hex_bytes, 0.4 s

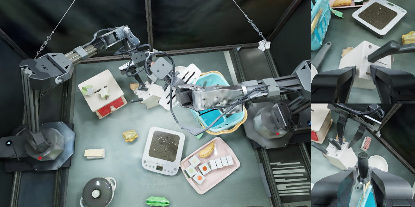R 38 606 329, -29 72 63, 66 -33 67, 15. L -51 741 396, 36 69 -62, -88 2 -48, 21. Camera 878, -2 93 38, 100 2 0

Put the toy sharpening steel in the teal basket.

66D9A47B18C669984CFFF800800800800800800AE1
